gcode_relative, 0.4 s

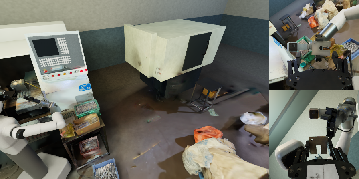R 317 24 515, -37 63 68, 17 76 -62, 39. L 306 75 543, 25 -94 -21, -91 -16 -38, 70. Camera -393 -1307 1383, 77 21 -60, 26 -97 0

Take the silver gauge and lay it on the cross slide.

T1 G91 G1 X0.0 Y0.0 Z0.0 A0.0 B0.0 C0.0 S0.0
T2 G91 G1 X-3.7 Y-1.2 Z-0.9 A0.7 B-0.4 C-1.1 S69.8
